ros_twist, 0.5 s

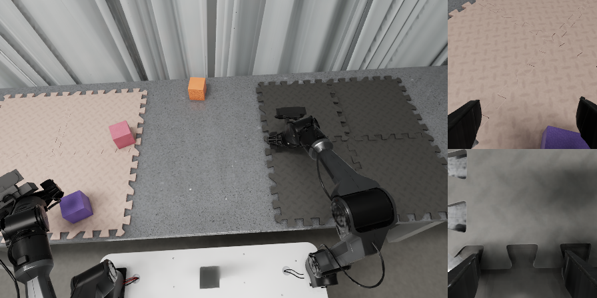R 383 -263 22, 41 -1 -91, -2 -100 0, 72. L 189 448 152, 62 47 -63, 60 -80 0, 87. Camera -104 -34 795, 52 -2 -85, -7 -100 -2

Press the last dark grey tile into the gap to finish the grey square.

right_twist: {linear: {x: -0.002, y: 0.000, z: 0.004}, angular: {x: 0.01, y: -0.01, z: -0.01}}
right_gripper: {position: 0.061}
left_twist: {linear: {x: 0.000, y: 0.000, z: 0.000}, angular: {x: 0.00, y: 0.00, z: 0.00}}
left_gripper: {position: 0.088}
